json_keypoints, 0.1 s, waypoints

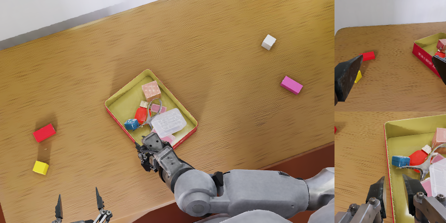R 390 28 99, 68 25 -69, 35 -94 0, 24. L 296 215 204, 95 -14 -29, -14 -99 -1, 88. Camera 110 50 1290, 27 -10 -96, -34 -94 0
{"right": {"points": [308.7, -2.4, 182.1, 382.2, 48.6, 99.1, 397.8, 7.0, 99.2]}, "left": {"points": [181.8, 231.2, 238.7, 287.7, 161.3, 203.6, 303.4, 268.4, 204.7]}}

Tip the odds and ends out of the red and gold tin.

{"right": {"points": [306.5, 4.5, 176.9, 381.0, 55.6, 94.9, 396.2, 14.1, 94.8]}}
